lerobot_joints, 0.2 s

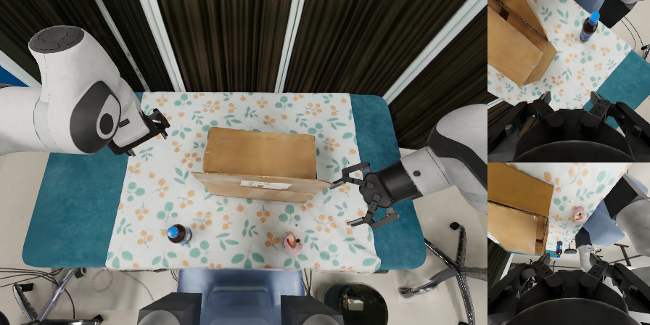R joints -20 -11 -1 -136 34 89 -7, 359 -239 289, -25 70 -67, -94 -35 -1, 85. L joints -31 -8 31 -125 4 119 98, 509 258 290, 0 0 -100, -57 82 0, 85. Camera 240 -1 850, 37 0 -93, 2 -100 1
{"right_j1.pos": -20.2, "right_j2.pos": -11.0, "right_j3.pos": -1.2, "right_j4.pos": -135.7, "right_j5.pos": 33.5, "right_j6.pos": 88.8, "right_j7.pos": -7.4, "right_grip.pos": 100, "left_j1.pos": -30.9, "left_j2.pos": -7.5, "left_j3.pos": 31.0, "left_j4.pos": -125.5, "left_j5.pos": 4.2, "left_j6.pos": 118.9, "left_j7.pos": 97.8, "left_grip.pos": 100}

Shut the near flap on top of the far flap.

{"right_j1.pos": -19.4, "right_j2.pos": -5.2, "right_j3.pos": -0.7, "right_j4.pos": -129.3, "right_j5.pos": 34.4, "right_j6.pos": 88.3, "right_j7.pos": -6.2, "right_grip.pos": 100, "left_j1.pos": -30.9, "left_j2.pos": -7.5, "left_j3.pos": 31.0, "left_j4.pos": -125.5, "left_j5.pos": 4.2, "left_j6.pos": 118.9, "left_j7.pos": 97.8, "left_grip.pos": 100}
